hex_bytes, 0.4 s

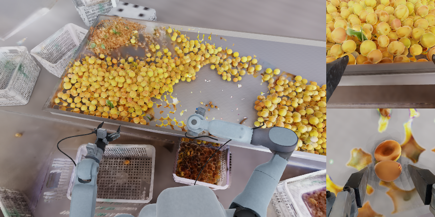R 203 1079 496, 18 91 38, 90 0 -43, 54. L -310 970 459, 19 29 94, 98 2 -20, 101. Camera 1492, -1 87 50, 100 1 0

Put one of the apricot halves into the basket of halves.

800800805804807803A69800800800800800800000
